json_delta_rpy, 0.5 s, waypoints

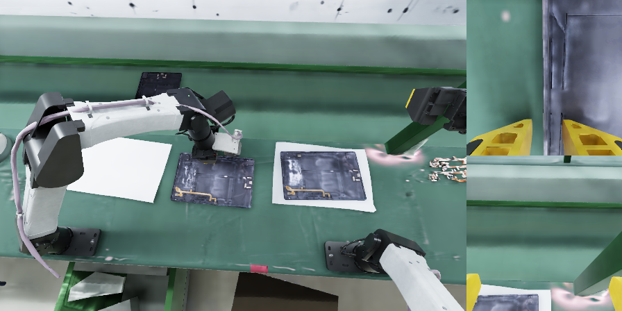R 272 -444 318, 85 -1 -53, 0 -100 2, 94. L 272 18 15, -2 -14 -99, -100 5 1, 21. Camera -18 -70 653, 41 3 -91, 5 -100 -1

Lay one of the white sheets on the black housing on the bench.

{"right": {"position": {"x": 0.0, "y": 0.0, "z": 0.1}}, "left": {"position": {"x": -2.9, "y": 13.4, "z": 48.6}, "rotation": {"roll": -0.6, "pitch": -0.3, "yaw": 8.2}, "grip": 0.28}}
